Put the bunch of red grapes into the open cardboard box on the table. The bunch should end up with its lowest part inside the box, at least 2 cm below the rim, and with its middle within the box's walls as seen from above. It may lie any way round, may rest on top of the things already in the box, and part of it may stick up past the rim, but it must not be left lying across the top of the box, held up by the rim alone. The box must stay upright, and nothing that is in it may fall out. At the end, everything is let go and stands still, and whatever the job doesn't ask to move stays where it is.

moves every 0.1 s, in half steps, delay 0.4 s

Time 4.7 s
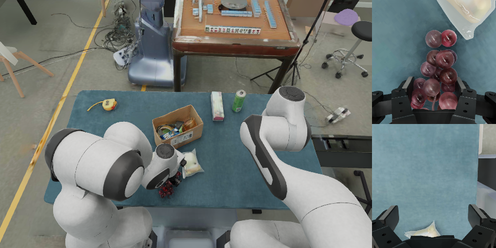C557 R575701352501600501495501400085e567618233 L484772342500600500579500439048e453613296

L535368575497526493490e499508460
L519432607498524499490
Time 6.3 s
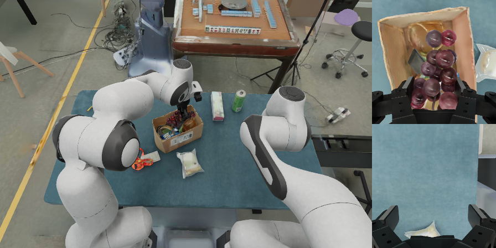C557 R575701352501600501495501400085e567618233 L499732412500600499532499405048e447621316

L506492505
L506492505
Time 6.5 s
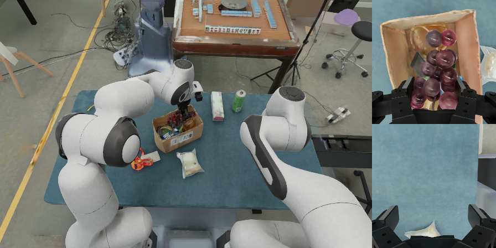C557 R575701352501600501495501400085e567618233 L500734414499600499532499405048e447623319

L506492505
L504496501
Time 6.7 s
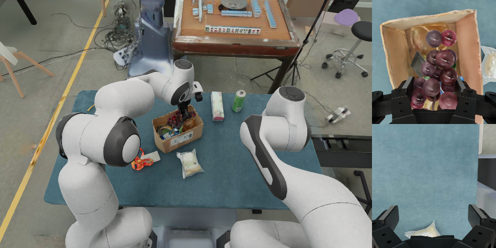C557 R575701352501600501495501400085e567618233 L500734414499600499532499405048e447623319

hold
hold
hold
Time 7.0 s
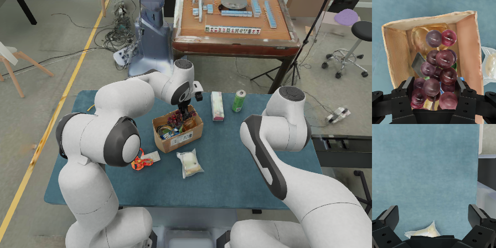C557 R575701352501600501495501400085e567618233 L500733414499600499532500405048e447623319

hold
hold
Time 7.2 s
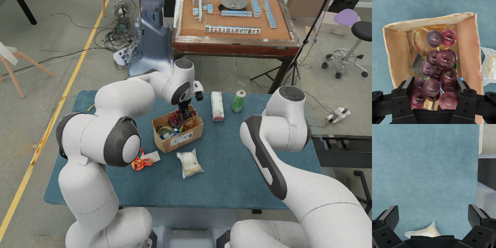C557 R575701352501600501495501400085e567618233 L501733414499600500532500405048e447623319

hold
L502506501
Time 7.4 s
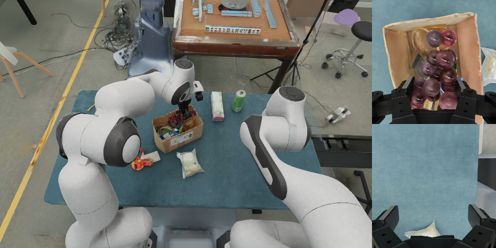C557 R575701352501600501495501400085e567618233 L501733414500600500532500405048e447623319

L503514500
L504534501
L505550504
L504556505
L501552506
L498540503
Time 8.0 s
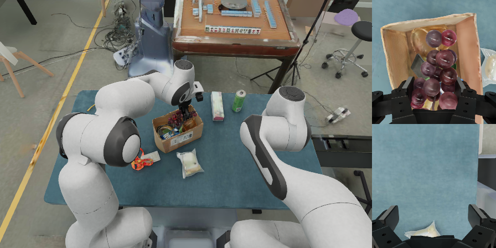C557 R575701352501600501495501400085e567618233 L501735414500600500532500405048e447623319

L498536503
L500530503
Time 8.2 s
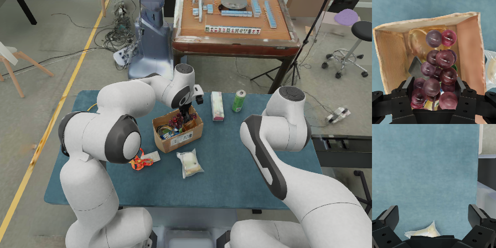C557 R575701352501600501495501400085e567618233 L502740414500600499532499405048e447625322

L500526503
L500516503
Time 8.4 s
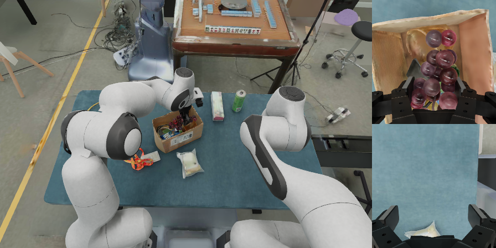C557 R575701352501600501495501400085e567618233 L502746414500600499532499405048e447627325

L499510504
L499504504
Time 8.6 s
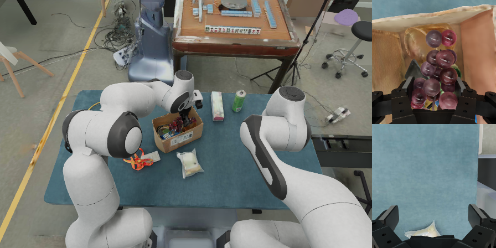C557 R575701352501600501495501400085e567618233 L501749414500600499532499405048e447628326

L500504503
hold
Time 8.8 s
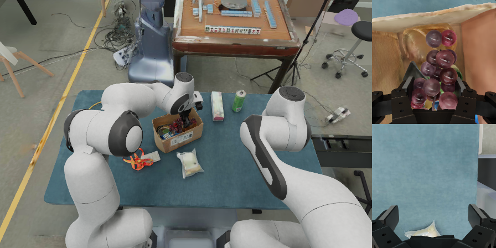C557 R575701352501600501495501400085e567618233 L502751414500600499532499405048e447629327

hold
hold
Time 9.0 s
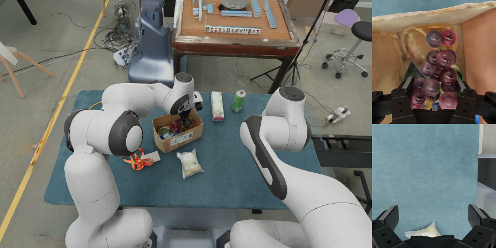C557 R575701352501600501495501400085e567618233 L502751414500600500532500405048e447629327

hold
L500500500500500500520
L500498500500500500520
L500496500500500500520
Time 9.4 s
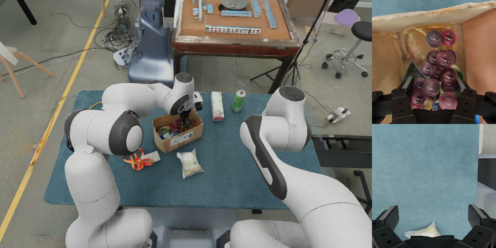C557 R575701352501600501495501400085e567618233 L501751414500600500532500405048e447629327

L500492500500500500513
L500478497
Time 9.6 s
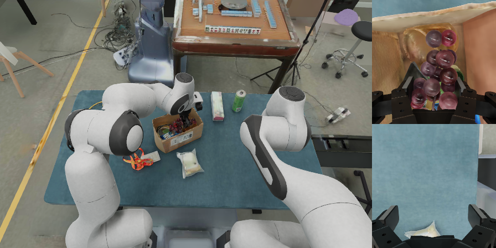C557 R575701352501600501495501400085e567618233 L502752414500600500532500405048e447629328

L500464497
L500426497498500499506
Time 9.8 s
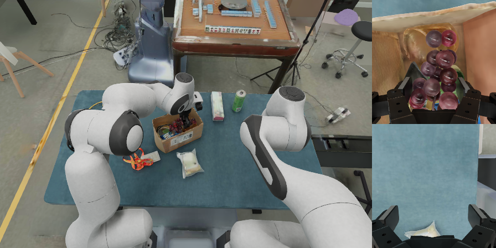C557 R575701352501600501495501400085e567618233 L502751414500600500532500405059e447629328

L498398496498500499506
L497380493498500499515
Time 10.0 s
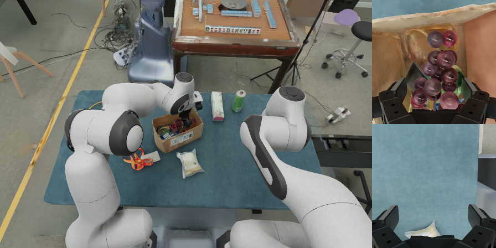C557 R575701352501600501495501400085e567618233 L502750415500600500533500405068e447628327

L500386493497502500511
L501424496497502500507
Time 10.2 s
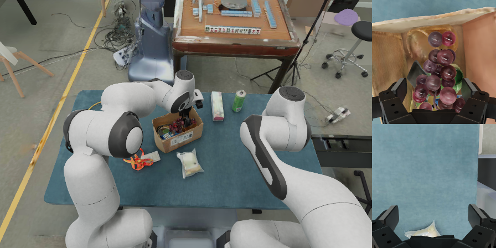C557 R575701352501600501495501400085e567618233 L502746415500600501533501406069e447627325

L500456497
L501488496
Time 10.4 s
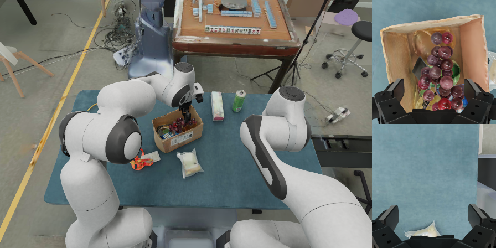C557 R575701352501600501495501400085e567618233 L501734415500600501533501406076e448623320

L501496496
L500498497
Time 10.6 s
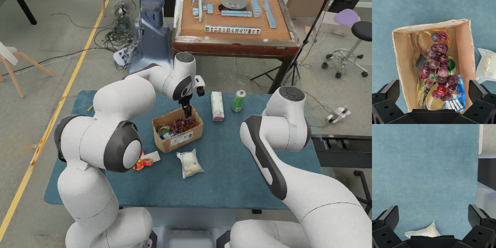C557 R575701352501600501495501400085e567618233 L502723415499600501532501405085e448620315

L500498497
L501500496
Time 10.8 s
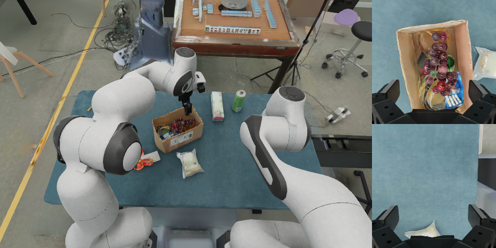C557 R575701352501600501495501400085e567618233 L502719415499600500532501405085e449620313

L501500496
hold
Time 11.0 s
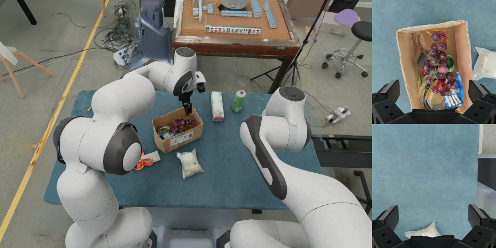C557 R575701352501600501495501400085e567618233 L502719415499600500532500405085e449620313

hold
hold
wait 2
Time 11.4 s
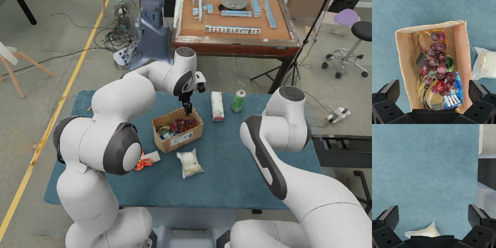C557 R575701352501600501495501400085e567618233 L502719415500600500532500405085e449620313

hold
hold
